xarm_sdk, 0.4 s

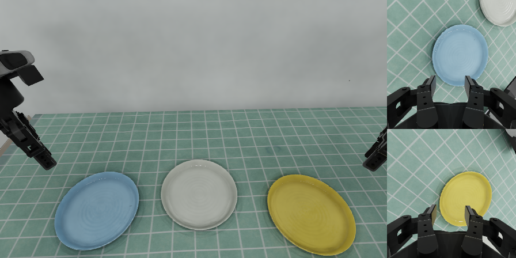R 329 -311 149, -19 27 -94, -68 66 33, 45. L 338 341 151, -19 -27 -94, -67 -67 33, 45. Camera 80 45 481, 71 0 -71, -1 -100 -1
right.set_servo_cartesian([329.1, -310.7, 148.7, 160.9, 3.4, -135.6])
right.set_gripper_position(448)
left.set_servo_cartesian([338.3, 341.2, 151.2, 160.9, -3.2, -44.0])
left.set_gripper_position(448)

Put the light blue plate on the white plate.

right.set_servo_cartesian([330.6, -314.7, 106.4, 157.0, 2.1, -144.4])
right.set_gripper_position(389)
left.set_servo_cartesian([342.5, 354.8, 106.4, 156.9, -1.9, -35.1])
left.set_gripper_position(389)
